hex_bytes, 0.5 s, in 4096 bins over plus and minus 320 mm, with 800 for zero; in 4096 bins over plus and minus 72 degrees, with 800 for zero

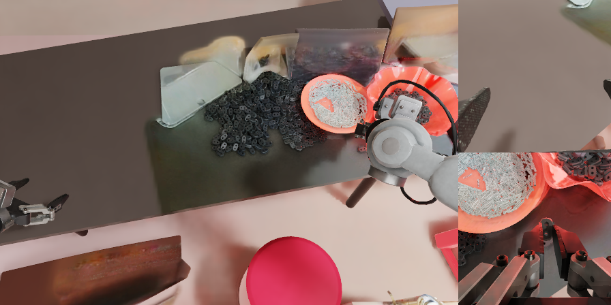R 312 759 430, 21 82 52, 93 0 -37, 13. L -428 733 289, 28 64 72, 93 0 -37, 99. Camera 855, -3 89 45, 100 4 0

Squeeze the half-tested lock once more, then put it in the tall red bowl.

A6A9939D281D8037ECEC9800800800800800800005
